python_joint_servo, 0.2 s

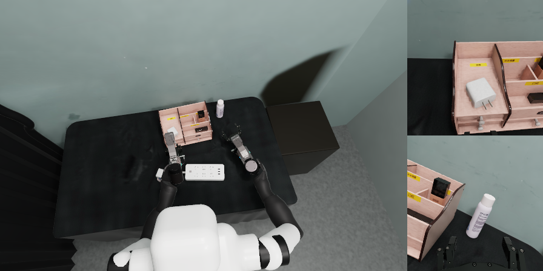R joints 11 33 -24 -79 15 -9 -2, 604 -213 128, 95 31 -9, 32 -88 35, 72. L joints -13 -2 27 -99 -33 47 49, 540 100 107, 80 9 -59, 11 -99 0, 33. Camera 24 -38 1240, 45 -2 -89, -9 -100 -2
right.servo_j([0.199, 0.579, -0.421, -1.379, 0.256, -0.160, -0.029])
right.gripper.move(0.072)
left.servo_j([-0.220, -0.041, 0.472, -1.725, -0.573, 0.821, 0.860])
left.gripper.move(0.033)

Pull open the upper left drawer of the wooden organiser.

left.servo_j([-0.267, -0.021, 0.512, -1.692, -0.700, 0.804, 0.966])
left.gripper.move(0.032)
